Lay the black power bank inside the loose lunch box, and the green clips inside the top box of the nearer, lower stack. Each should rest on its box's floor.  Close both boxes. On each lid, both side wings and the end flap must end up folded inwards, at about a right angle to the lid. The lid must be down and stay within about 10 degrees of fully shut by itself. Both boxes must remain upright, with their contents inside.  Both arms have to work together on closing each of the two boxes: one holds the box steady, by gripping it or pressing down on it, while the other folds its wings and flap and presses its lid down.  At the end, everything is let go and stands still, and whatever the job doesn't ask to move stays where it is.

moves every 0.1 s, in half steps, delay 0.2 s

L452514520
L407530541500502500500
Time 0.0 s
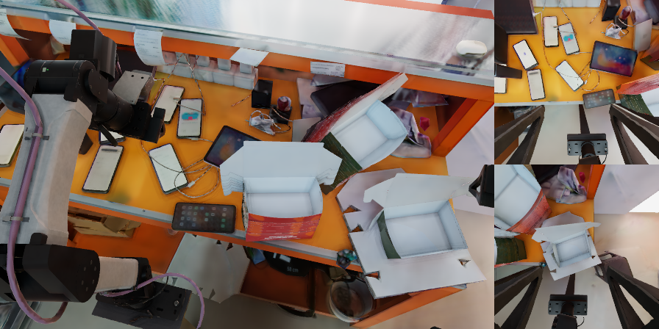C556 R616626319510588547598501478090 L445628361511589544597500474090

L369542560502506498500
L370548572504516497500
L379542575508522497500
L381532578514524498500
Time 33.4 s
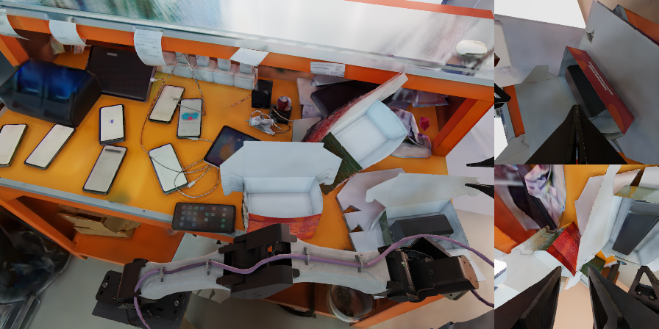C556 R624649343451569552495558419037 L606677314561553559461585464000

L496550501
L494558501499500506500
L494560501499500508500
L492562501499500508500
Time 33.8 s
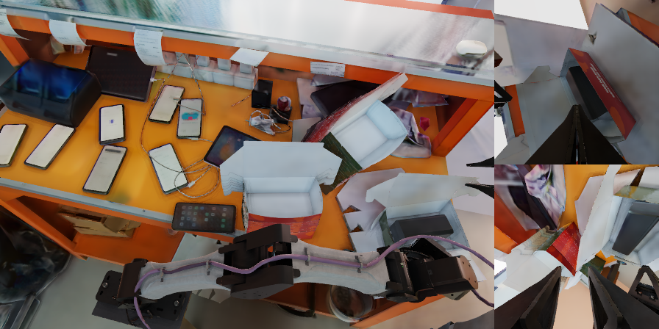C556 R624649343451569552495558419037 L607677314562552559463586464000

L494564501501500508500
L492564501501500508500
L492558501501500508500
L492554501499500508500
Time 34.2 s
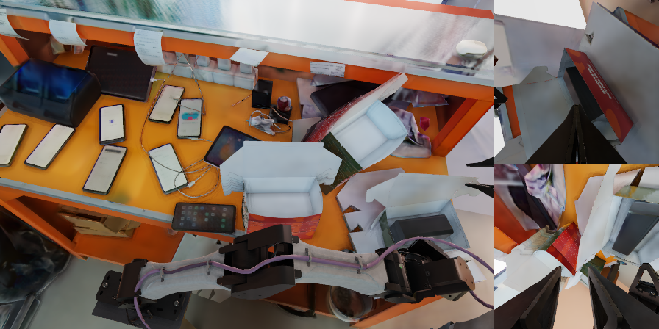C556 R624649343451570552495558419037 L607679314562552559463586464000

L494548501499500508500
L494548501499500508500
L492548501501500508500
L494546501501500508500
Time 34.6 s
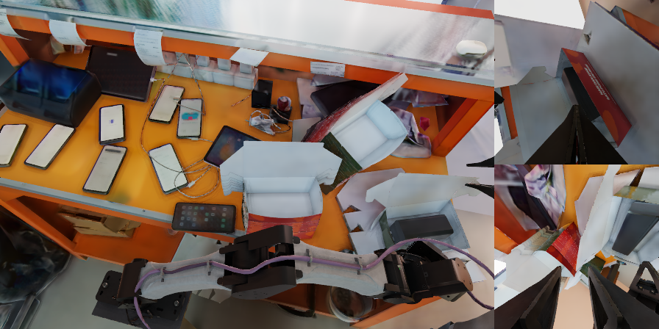C556 R624649342451570552495558419037 L606680314562552559463586464000

L492540501501500506500
L494528501
L494522501
L492522501499500508500
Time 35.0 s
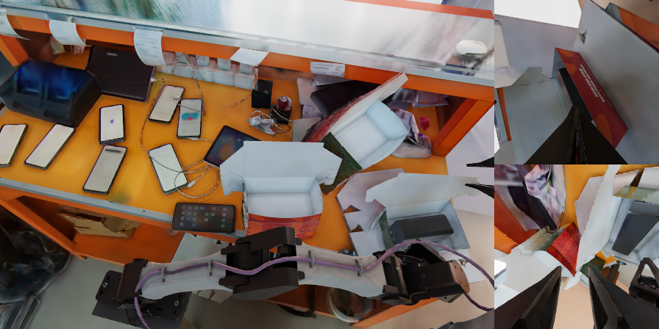C556 R624649342451570552495558419037 L607683314562551559463586464000

L492522501499500508500
L492522501499500508500
L492522501499500508500
L492520501499500508500
L492520501499500508500
L492520501499500508500
L490518501501500508500
R491514507498502500500 L492518501501500508500
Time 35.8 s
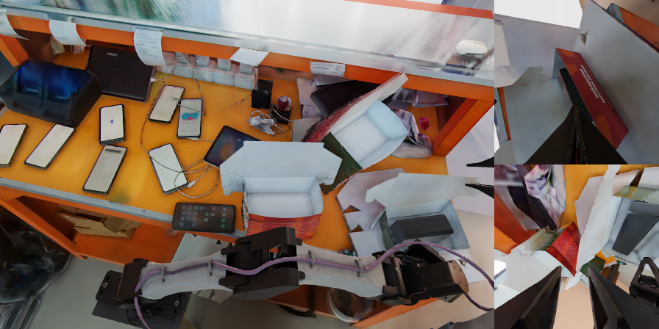C556 R624649342451570552495558419037 L607683314562551559463586464000

R484524514496502501500 L492518501501500508500
R480530515 L492518501501500508500
R480526515496500501500 L492518501499500508500
R482524515 L492518501499500508500
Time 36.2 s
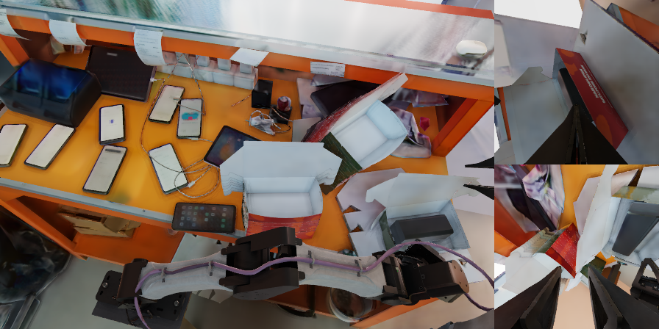C556 R623651343451570551493556417037 L607683314562551559463586464000

R485520512498502498500 L492518501501500508500
R485522510 L492518501501500506500
R487518510 L492518501
R489512510 L492518501501500506500
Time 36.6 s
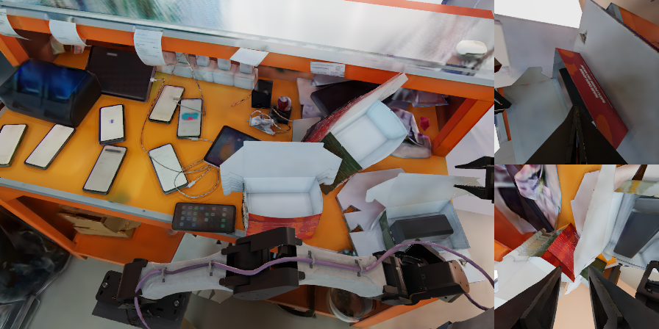C556 R620655345451571550493554416037 L607683314562552559463586464000

R493512509500500500491 L492518501501500506500
R493514507500500500491 L492518501501500506500
R495514505500500500495 L492518501501500506500
R492512503 L492518501501500506500
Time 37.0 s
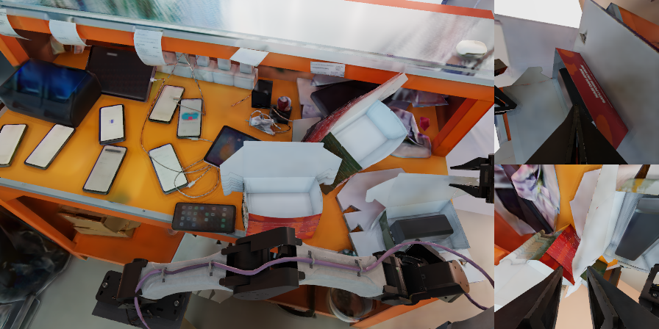C556 R620656346452571551492554416029 L607683314562552559463586464000

R492510501 L492518501499500506500
R494508501 L492518501499500506500
R492508501 L492518501501500506500
R492506501 L492518501501500506500
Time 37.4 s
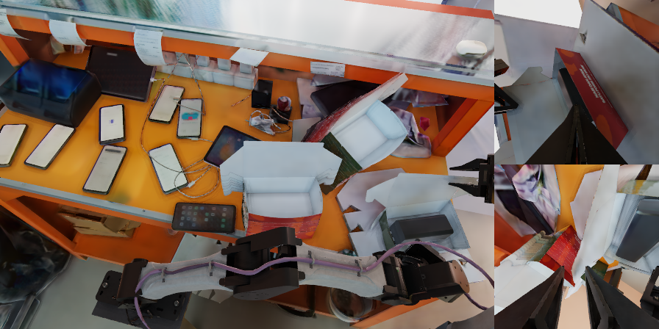C556 R620657347452571551492555417029 L607683314562552559463586464000

R494506499 L492518501501500506500
R496504499 L492518501501500506500
L492518501501500506500
L492518501501500506500
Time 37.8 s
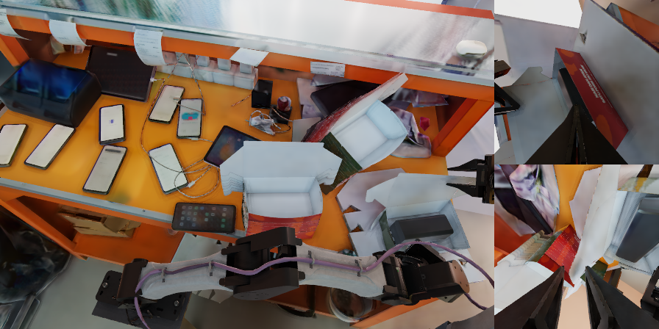C556 R619658347451571551492554416029 L607683314562552559463586464000

L492518501499500506500
L492518501499500506500
R500496498502500500490 L492518501501500506500
R499494494504500499490 L492518501501500506500
R499496492510500499486 L492518501501500506500
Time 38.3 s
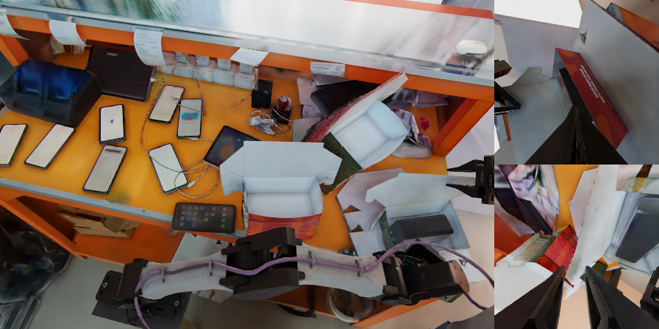C556 R619658347451571550492554416024 L607683314562552559463586464000

R501492492516500498491 L492518501501500506500
R501484494538498495495 L492518501501500506500
R499480494554498493500 L492518501501500506500
R498480498576496492500 L492518501499500506500
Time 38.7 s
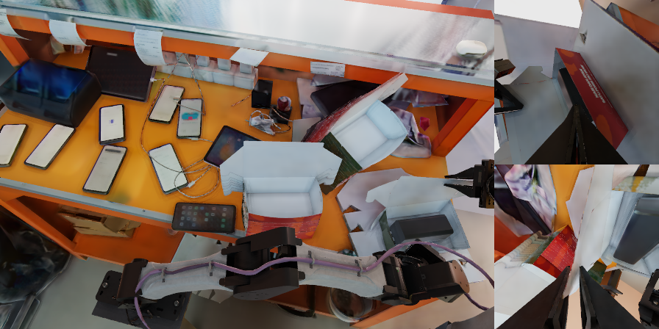C556 R619660345452570553492557418012 L607683314562552559463586464000

R501480506589494490500 L492518501499500506500
R500480516599492487500 L492518501501500506500
R499480524605488484500 L492518501501500506500
R500480528607490482507 L494518499499500506500
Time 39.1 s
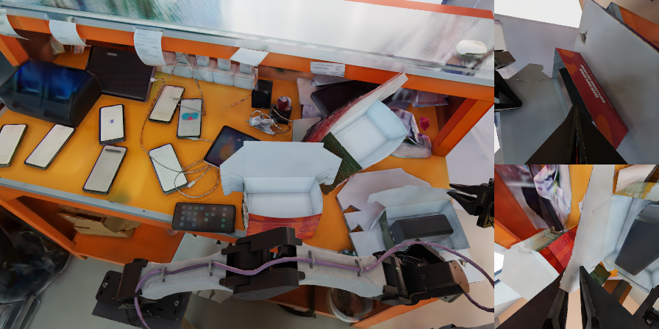C556 R619661340455549575490581442014 L606683314561551560463586464000

R505476524608492480500 L497518492497502504500
R508466517590494482500 L507488491
R508454511576496480500 L519442493500500482500
R506446503562496480500 L528420498501500474500
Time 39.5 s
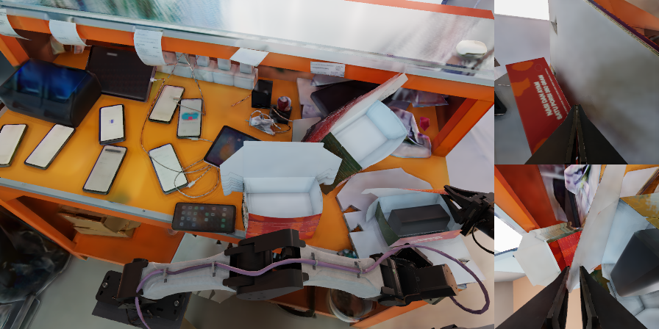C556 R618665343454523586491595470013 L602696314554560559451579464000

R502442500552496479500 L526422501501498476500
R501444496540496481514 L522426501499498478500
R503446496530496482515 L516436500500498484500
R500450472522496483517 L512452502500498488500
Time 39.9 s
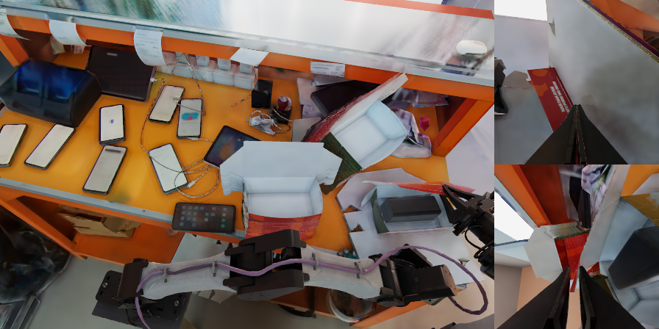C556 R618664344455508589492599487017 L604693314557557559455582464000

R499466446515498488509 L508472501501500492500
R472462441494502469517 L502494502
R445450451479506446513 L498506502
R422448472461506431516 L494512503
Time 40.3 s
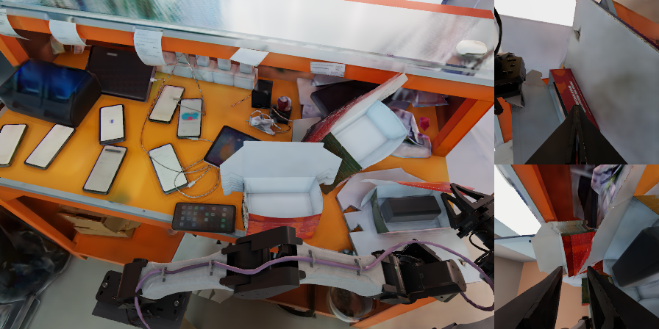C556 R618661338456507590496599491040 L606685314561553559461585464000

R410478488438510430510 L494512501
R409512498418516428513 L494512501
R411522498409520423508 L496512501
R431536497406522418511 L496510503
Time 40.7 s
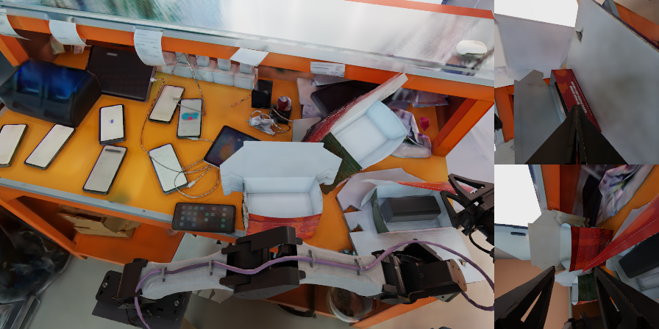C556 R605649339461528588525595481059 L606685314561553559461585464000

R465556495409528419507 L498506500
R499580496411534421507 L498506500
R514584502417534420500 L498506500
R523570505430530427500 L498506500
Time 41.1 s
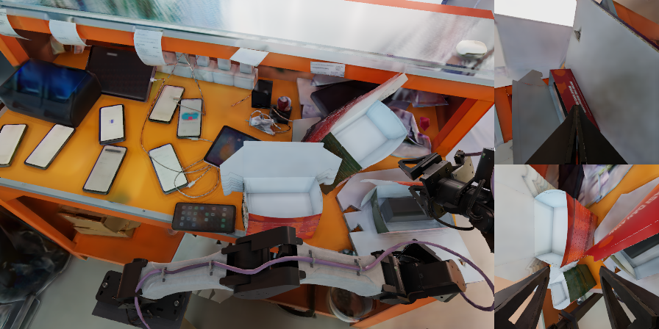C556 R587652343479572566555565447071 L606686314561553559461585464000

R529554508443526433500 L498504500
R535534503459522447500 L498504500
R532518500472518457500 L498504500
R529500494486514472500
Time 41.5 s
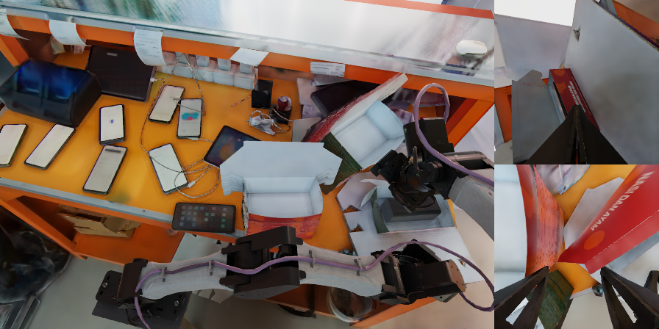C556 R585664346509592537565523428072 L605686314560553559460584464000

R524488497496510482500
R520484499501508490500
R517482504501506492500
R513482506503504494500
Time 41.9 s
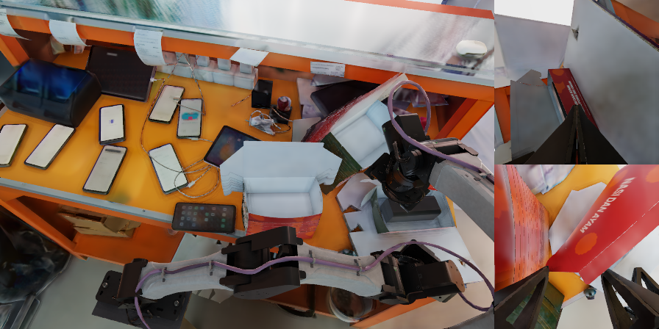C556 R587666344519593530565511424072 L605686314560554559460584464000

R513482508503504494500
R511488507503504496500
R506494503
R504498501
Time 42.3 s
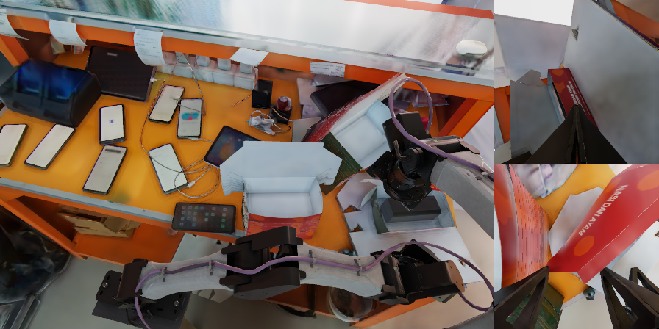C556 R588664345522593531564511424072 L605686314560554559460584464000

hold
hold
hold
R506468483504518514492 L486480504
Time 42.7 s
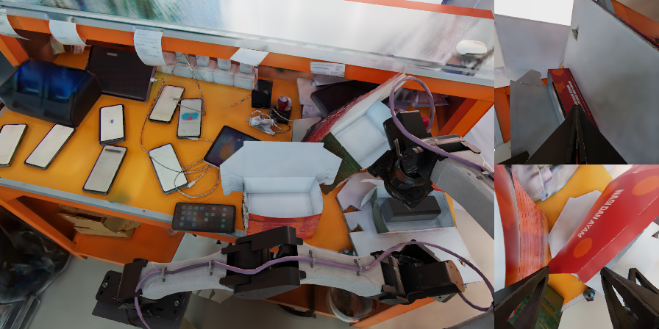C556 R589664345523592531563510423072 L605686314560554559460584464000

R513438464508536527492 L475460507
R529418464510554543481 L448448515
R540408464511564555485 L436434519
R548440494506562562477 L434438523499500492500
R546478514497556565484 L445446527499500490500
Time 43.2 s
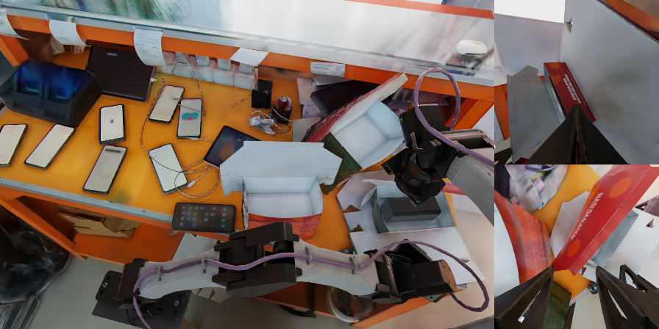C556 R595654343517593531542522412051 L596684315558556559456583465000

R537524537486542562478 L467464523499500490500
R528554557480530559486 L476480515497502494500
R514572563477516554481 L493488505497504494500
R509572565478510549488 L500492502
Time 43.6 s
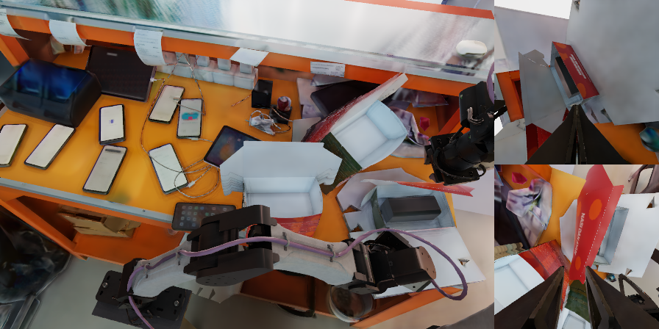C556 R607653349501597526508526404023 L587678319558554561459584464000

R500574561476500546484 L506492501
R493578555474494544490 L508490501
R479588541465486543500 L506492501
R467594529461478543500 L506492501
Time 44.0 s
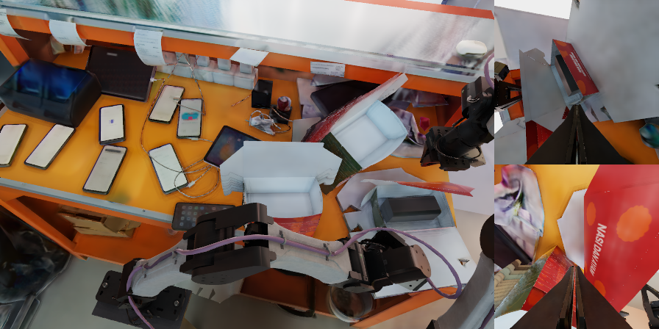C556 R612666363484598515499515401000 L587678319559554560460584465000

R466588501468480534500 L504492501
R468578474477486525500 L502492502
R470566456484492518500 L502494500
R478560473496494513500
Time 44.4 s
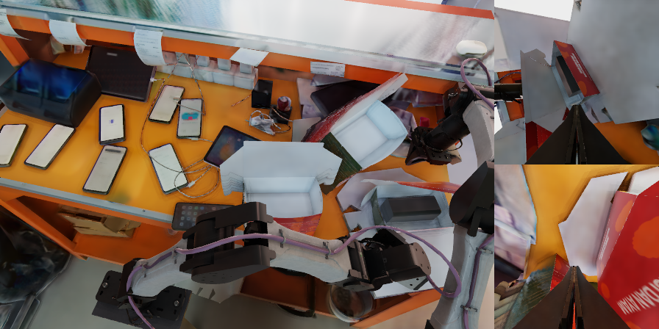C556 R610683369471596499504500400000 L587677319560554559460584464000

R487528496507496509500
R489496508513498508500
R486484488509498509500
R486480468506498511500
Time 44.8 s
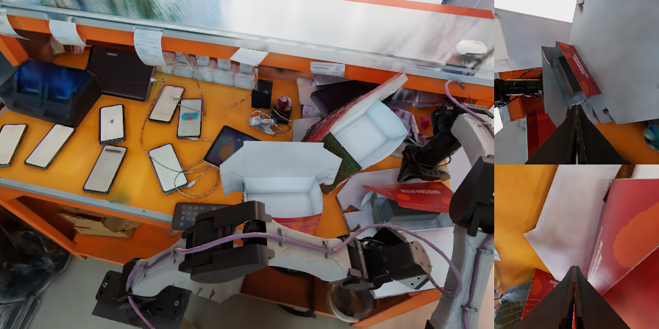C556 R610693365470595494506495400000 L588676319561554559460584464000

R489474451505498509500
R493472444503500510500
R494474442503502510500
R494478442503502508500
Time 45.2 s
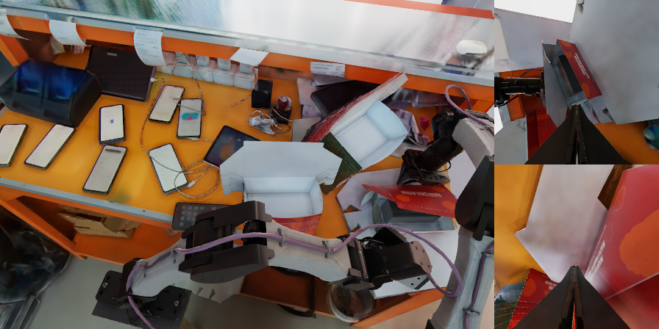C556 R609693360469595495507497400000 L588676319561554559460584464000

R492482439501500508500
R491484433497498508500
R491488447497498508500
R491490459495498509500
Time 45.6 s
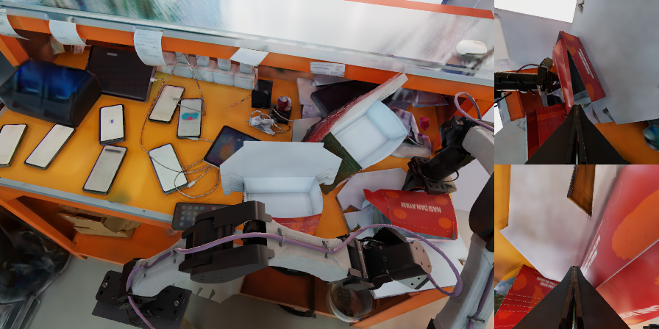C556 R610691354469595499506501400000 L588676319561554559460584464000

R490492469495498509500
R490492469493496507500
R489482481493496507500
R489472491493498507500
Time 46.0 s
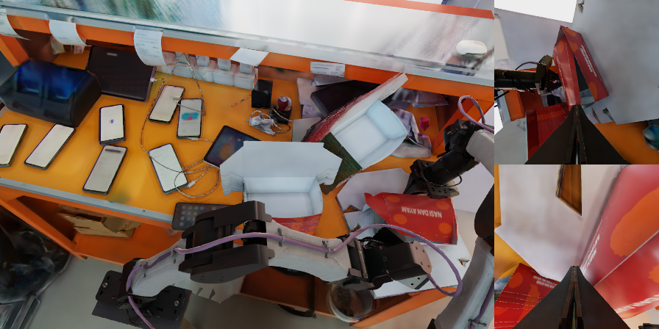C556 R610691353468595500505501400000 L588676319561554559460584464000

R489440493493498507500
R490414497495498507500
R487422494495498507500
R486438486493498507500
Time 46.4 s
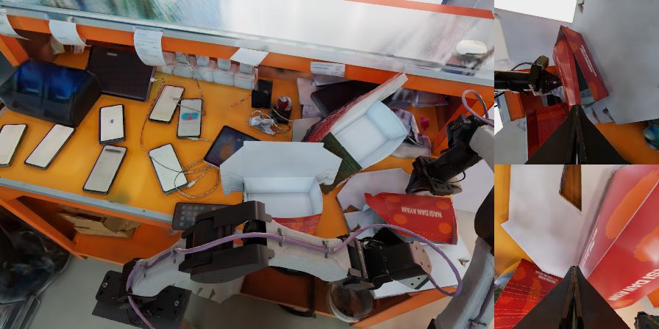C556 R610684354468595499506501400000 L588676319561554559460584464000

R483464480493498507500
R486478484495498507500
R487486492497498506500
R489486495
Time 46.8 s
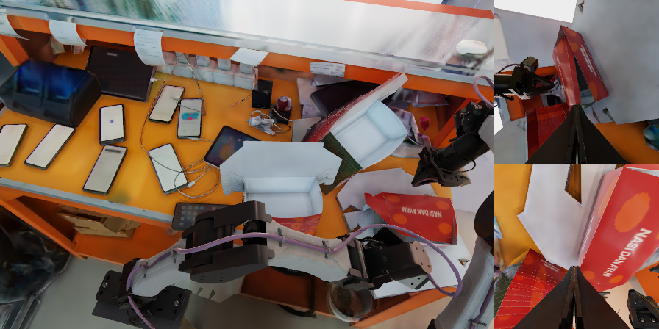C556 R610678353467594497506499400000 L588676319561554559460584464000

R490488499
R490490499
R492492501
R494492501
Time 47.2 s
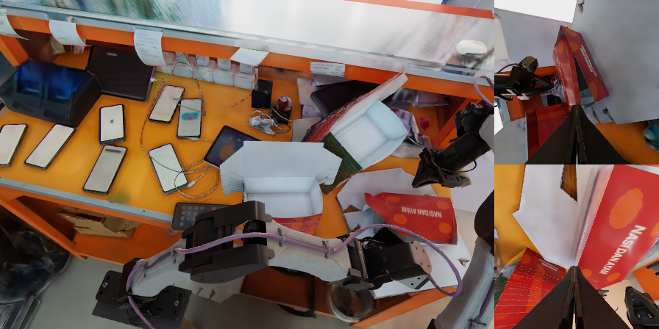C556 R610677352467594495506497400000 L588676319561554559460584464000

R494494503
R496496501
R498498502
R500498502
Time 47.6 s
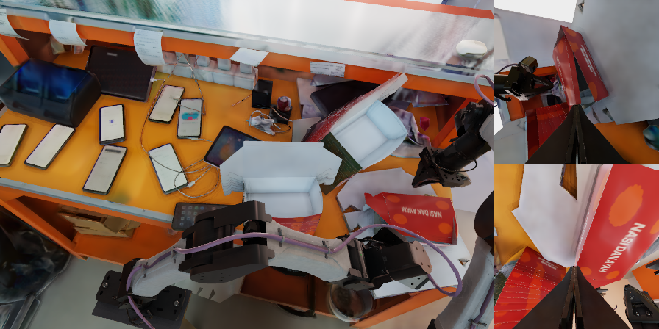C556 R609677352466594495507498400000 L588676319561554559460584464000

hold
hold
hold
hold
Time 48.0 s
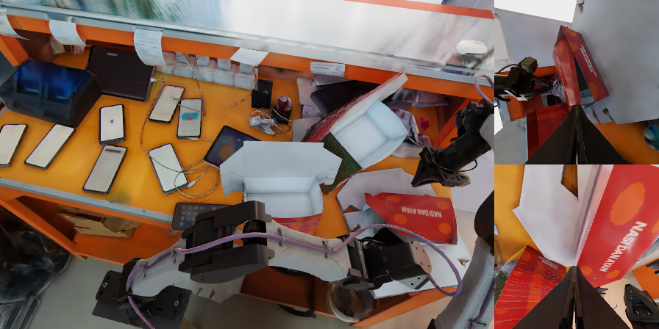C556 R609677352465594496507498400000 L588676319561554559460584464000

R493520507
R486538514
R482558518
R477574521
R482586515
R491594507
R498576488496504501500
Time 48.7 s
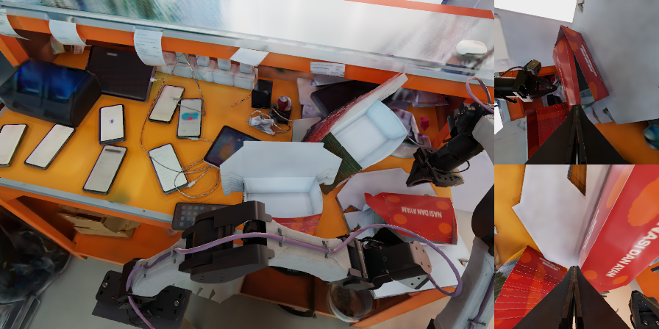C556 R606682355466594497508500400000 L588676319561554559460584464000

R503554475
R503534465
R503514463
R506504453
